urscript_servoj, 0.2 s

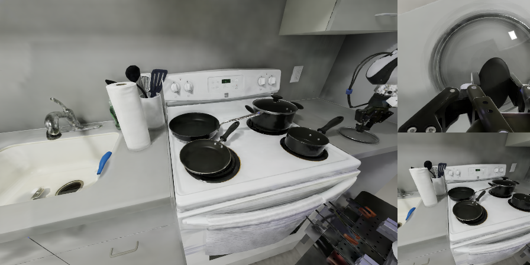R joints -23 7 -30 -130 6 137 -23, 323 -423 45, 1 0 -100, 58 82 1, 36. Camera 190 575 404, 75 -40 -53, -48 -88 -2
servoj([-0.3948, 0.1289, -0.5311, -2.2704, 0.1025, 2.3973, -0.4070])
rq_move(153)

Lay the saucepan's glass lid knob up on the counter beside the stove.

servoj([-0.3943, 0.1285, -0.5298, -2.2783, 0.1008, 2.3987, -0.4047])
rq_move(240)
